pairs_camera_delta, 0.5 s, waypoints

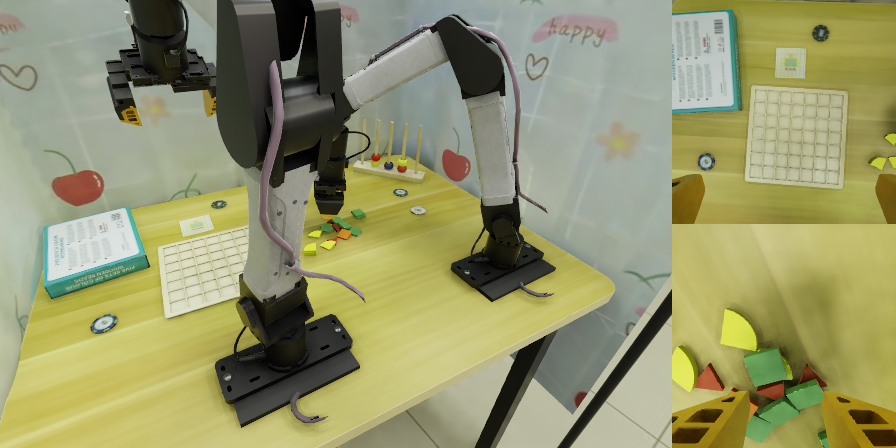R -21 -35 811, -10 81 58, -6 -59 81, 40. L -250 -172 549, -25 51 82, 87 -26 42, 94. Camera 474, 0 -83 -56

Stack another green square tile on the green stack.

R: position x=-11 y=+1 z=-7 rotation rx=+1.7 ry=-12.2 rz=-8.7 grip=+1 | L: position x=+0 y=+0 z=+0
